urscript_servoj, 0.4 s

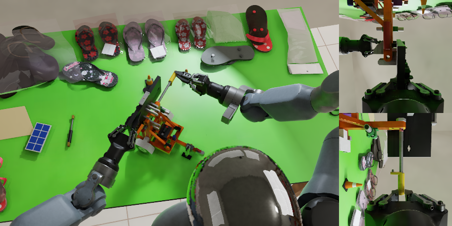R joints -153 -52 68 84 -2 3 55, 602 -44 185, 62 78 0, 0 0 100, 14. L joints 28 -18 53 -116 136 41 20, 449 115 234, 78 -61 13, 62 79 1, 12. Camera -38 104 1206, 43 -8 -90, -18 -98 0
servoj([-2.6616, -0.9112, 1.1911, 1.4645, -0.0347, 0.0573, 0.9622]) # right
rq_move(221) # right
servoj([0.4829, -0.3102, 0.9306, -2.0177, 2.3696, 0.7242, 0.3445]) # left
rq_move(225) # left

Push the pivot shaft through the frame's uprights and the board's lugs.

servoj([-2.6606, -0.9096, 1.1891, 1.4868, -0.0358, 0.0380, 0.9637]) # right
rq_move(255) # right
rq_move(255) # left
